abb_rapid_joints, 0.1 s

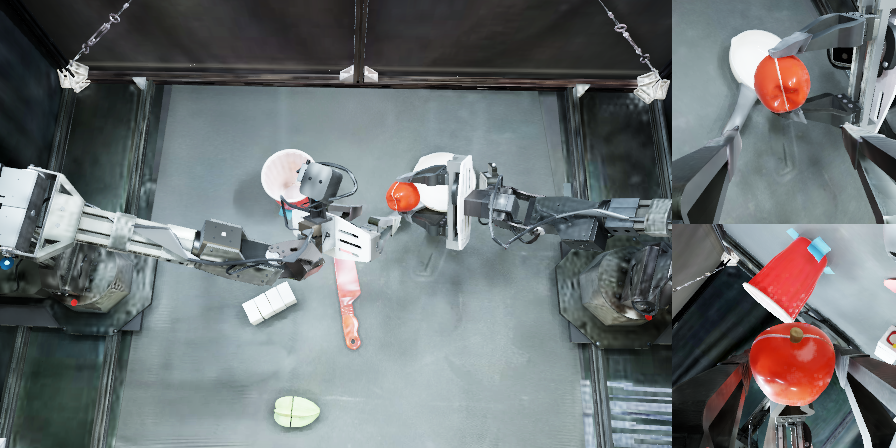R joints -20 -11 57 -3 -22 135, 127 -78 148, 28 86 -42, -74 -8 -67, 52. L joints -5 6 20 69 39 -129, 78 -30 186, 53 -65 -54, -41 -75 52, 67. Camera -197 14 1028, 30 2 -95, 3 -100 -1
T_ROB_R: MoveAbsJ [-20.2,-11.4,57.0,-2.9,-21.9,135.5], vmax, fine, tool0;
T_ROB_R: g_MoveTo 51.8;
T_ROB_L: MoveAbsJ [-5.1,5.5,19.7,68.7,39.4,-129.1], vmax, fine, tool0;
T_ROB_L: g_MoveTo 66.9;

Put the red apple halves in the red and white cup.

T_ROB_R: g_MoveTo 45.0;
T_ROB_L: MoveAbsJ [-2.6,8.2,18.2,70.2,36.9,-129.6], vmax, fine, tool0;
T_ROB_L: g_MoveTo 67.2;
